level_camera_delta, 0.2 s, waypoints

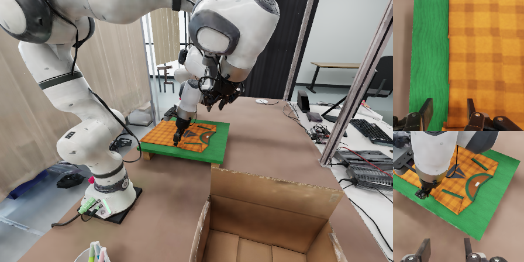R 68 228 587, -18 82 54, 95 0 31, 44. L -110 515 793, -29 96 8, 25 0 97, 45. Camera 649, 0 49 87, 100 0 0

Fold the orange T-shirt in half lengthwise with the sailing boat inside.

R500500500500500500499 L495518503500505500499
